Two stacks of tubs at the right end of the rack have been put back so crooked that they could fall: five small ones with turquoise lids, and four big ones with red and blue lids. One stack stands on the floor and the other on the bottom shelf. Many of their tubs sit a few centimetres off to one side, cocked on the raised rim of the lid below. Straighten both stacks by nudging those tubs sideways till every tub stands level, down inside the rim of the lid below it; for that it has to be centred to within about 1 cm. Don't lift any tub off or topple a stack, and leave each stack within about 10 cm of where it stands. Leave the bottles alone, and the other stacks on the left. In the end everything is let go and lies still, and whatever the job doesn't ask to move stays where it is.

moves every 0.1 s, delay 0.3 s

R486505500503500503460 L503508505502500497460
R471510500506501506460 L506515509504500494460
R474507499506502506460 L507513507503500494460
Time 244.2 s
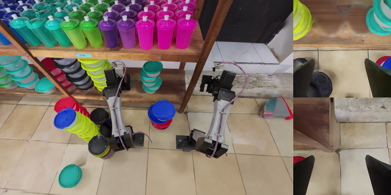C557 R590673380508555583600501490087 L450672388504554584600503494087

R473504498507504508460 L510510507504500492460
R472506501508506509460 L512507511507500491460
R465511501507505510480 L515512512507501489480
R466512501507507511500 L516514512506501488500
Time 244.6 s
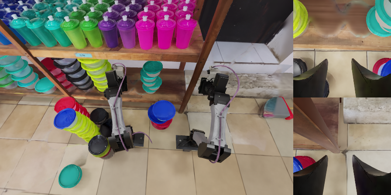C557 R581677381503552585600505493031 L450678391504553585600499496031

R467513503506508511500 L516513513506501488500
R469514503505508511500 L516512513506501488500
R471515505504509511500 L516512513505502487500
R471514507504509511500 L516512514505502487500
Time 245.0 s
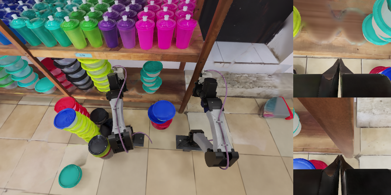C557 R568681381497546589599514496000 L453684396507547588599490497000

R471514508504509511500 L516512515504502487500
R472517510502508510500 L516514516503502487500
R472521511501508510500 L516514516503502487500
R472521512500507510500 L515513515503502487500
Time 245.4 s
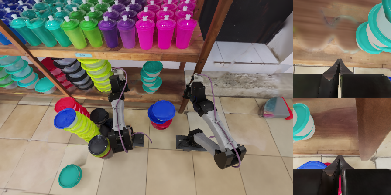C557 R556686383495543590597522496000 L455688400511540591598481497000

R472522514499506510500 L515512514502502487500
R473522516499506511500 L514512514502501487500
R472523516498505511500 L514511514503502487500
R473524518497504512500 L513511513502502487500
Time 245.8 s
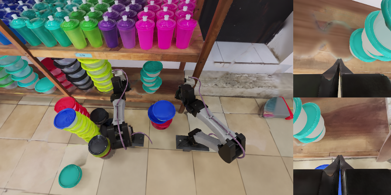C557 R544693386493541591595531493000 L458693406515534593595470496000

R474525520496503512500 L513510512502502487500
R475525521496502513500 L514509512502502487500
R476527523495501515500 L514509511502502487500
R477527525495500517500 L513509511502502486500
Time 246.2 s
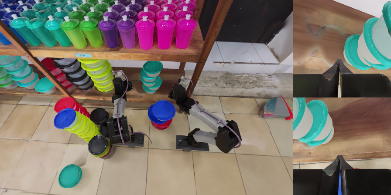C557 R533702393492542590590541489000 L460698412518528594591458495000

R481526524494500517500 L512509509502502487500
R487524527495500519500 L512509510502502486500
R490520530496500522500 L513509510502502485500
R492515523497499518500 L512507507501502487500
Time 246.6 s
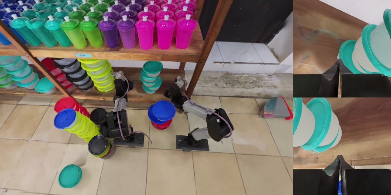C557 R526711401488544589584552486000 L463701416521521596585448493000

R495512520497499518500 L511507505501502487500
R497506520499499518500 L510504506502502488500
R500507519499500517500 L510505505501502489500
R498506513498499513500 L509506503500503492500
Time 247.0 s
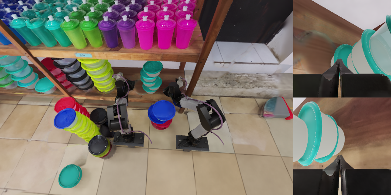C557 R525718410482545588573566482000 L464704420522515596578437492000

R498504510499499511500 L508503502501503493500
R499501510501499510500 L508502502502503493500
R501501510501500510500 L507502502501502494500
R502504508500500508500 L507503501500502494500
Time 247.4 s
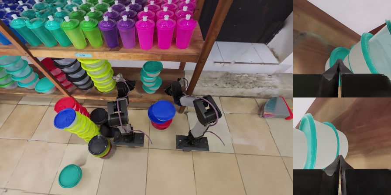C557 R526721416477542588562576480000 L466706422523510597571430490000

R502505507499500508500 L507501501501502495500
R503505507499500508500 L507501502501502495500
R503504507499500507500 L507502502501502496500
R501503505500500506500 L506502501501502497500
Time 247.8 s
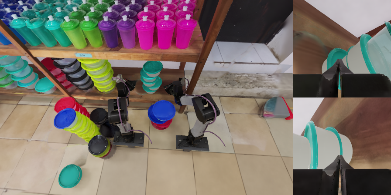C557 R527721420474538589555581481000 L466706422524508597567426489000

R499502503500499504500 L505501500
R499501501 L505501500
R500502501 L504499500
L504500500
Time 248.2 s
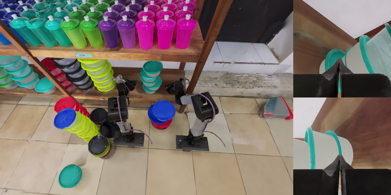C557 R528721421473537589550584480000 L467707423524506597564424489000

L504500500
L503500500
L502500500
hold
